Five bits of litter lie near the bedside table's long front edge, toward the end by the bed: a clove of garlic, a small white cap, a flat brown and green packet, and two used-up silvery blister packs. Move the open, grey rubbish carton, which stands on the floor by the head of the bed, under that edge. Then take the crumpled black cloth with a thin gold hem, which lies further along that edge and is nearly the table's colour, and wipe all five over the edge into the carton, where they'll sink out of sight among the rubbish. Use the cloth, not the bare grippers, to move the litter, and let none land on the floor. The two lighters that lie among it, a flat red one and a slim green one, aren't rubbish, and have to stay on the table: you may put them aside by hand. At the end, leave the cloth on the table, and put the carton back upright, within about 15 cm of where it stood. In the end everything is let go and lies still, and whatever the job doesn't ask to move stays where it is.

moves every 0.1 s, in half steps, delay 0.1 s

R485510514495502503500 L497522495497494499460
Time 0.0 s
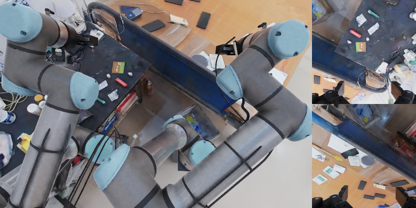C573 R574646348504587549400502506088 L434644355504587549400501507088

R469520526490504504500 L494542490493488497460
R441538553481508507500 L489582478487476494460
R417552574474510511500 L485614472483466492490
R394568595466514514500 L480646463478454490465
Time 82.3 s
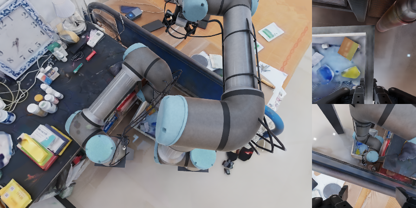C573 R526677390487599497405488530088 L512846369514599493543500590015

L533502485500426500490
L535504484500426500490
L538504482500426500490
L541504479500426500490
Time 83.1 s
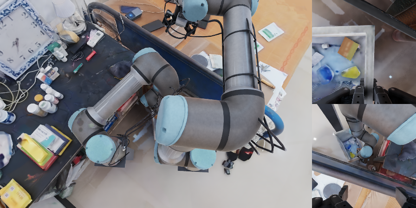C573 R526677390487599497405488530088 L522846365515599503483500599015

L576504456500436500490
L585504451500438500490
L600504441500444500490
L614502433500448500490
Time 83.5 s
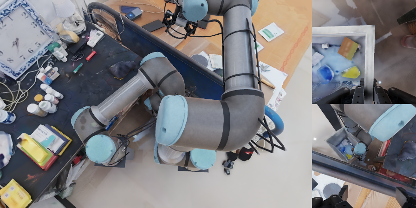C573 R526677390487599497405488530088 L531846360513599506458500591015

L624502422500460500490
L630502414500472500490
L610516426500484500490
L586532441502492499490
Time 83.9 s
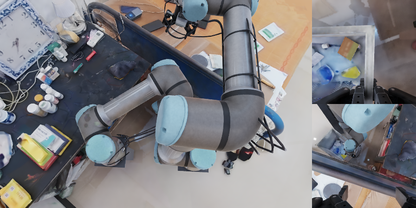C573 R526677390487599497405488530088 L546846351512599508444500583015

L556542461
L529552478
L514542489
L509530495
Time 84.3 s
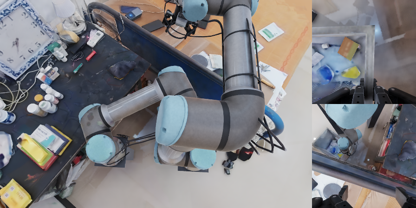C573 R526677390487599497405488530088 L552850347512599509442500582015

L503518498
L503510498
L501506497
L501504497
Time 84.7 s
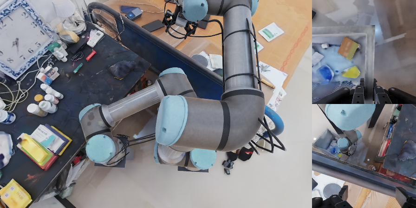C573 R526677390487599497405488530088 L552853347512599509442499582015

L501504497
hold
hold
hold
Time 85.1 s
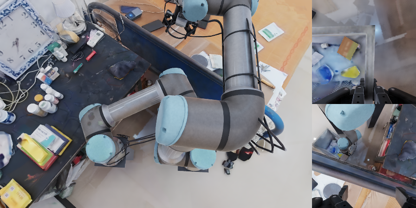C573 R526677390487599497405488530088 L553853347512599509442500582015

hold
hold
L500498500500500500540
L500498500500500500540
L500498500500500500540
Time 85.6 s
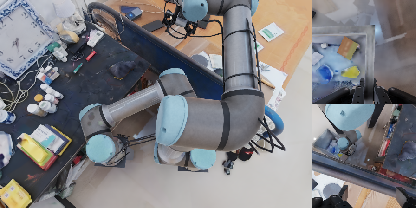C573 R526677390487599497405488530088 L553853347512599509442500582015

L500498500500500500540
L498498501500500500536
L498498501500500500522
L501498502500500500508
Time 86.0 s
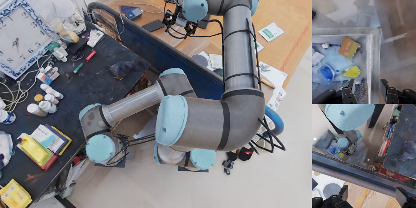C573 R526677390487599497405488530088 L552853346512599509442500582055

L501500502500500500505
hold
hold
hold
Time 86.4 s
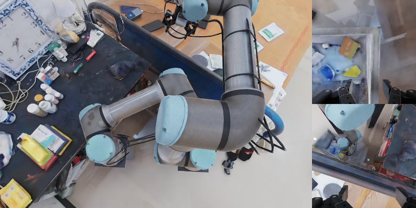C573 R526677390487599497405488530088 L553853347513599509443500582060

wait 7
L496486498
L493470497
L490438495
L487408494
L469398500
L450398507
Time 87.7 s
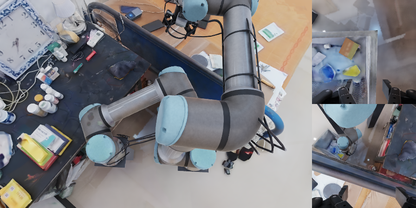C573 R526677390487599497405488530088 L551846346512599509443500582060

L446416512
L448434515
L462456511
L477474509
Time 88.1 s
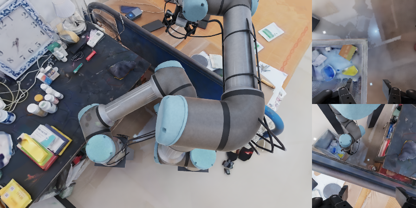C573 R526677390487599497405488530088 L544836347512599509443500582060

L489484505
L495490503
L499494503
L501494502
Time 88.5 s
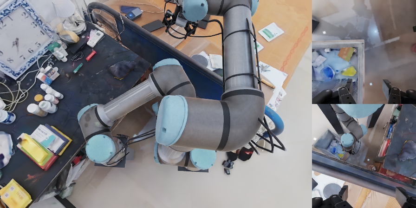C573 R526677390487599497405488530088 L543835348512599509443500582060

L501496502
hold
hold
hold
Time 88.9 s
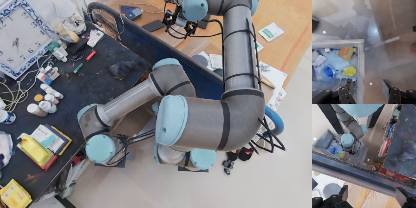C573 R526677390487599497405488530088 L543834348512599509443500582060

hold
hold
hold
hold
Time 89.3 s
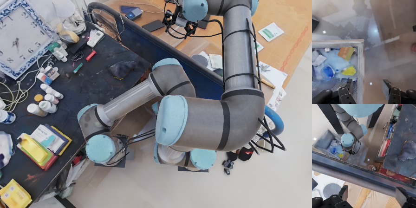C573 R526677390487599497405488530088 L543834348512599509443500582060

hold
hold
hold
hold
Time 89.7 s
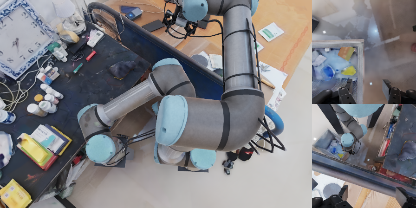C573 R526677390487599497405488530088 L543834348513599509443500582060

hold
hold
hold
hold
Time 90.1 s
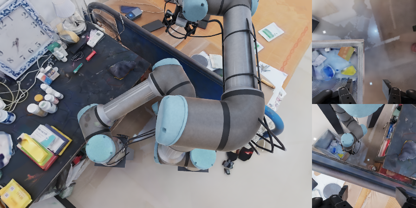C573 R526677390487599497405488530088 L543834348513599509443500582060

done
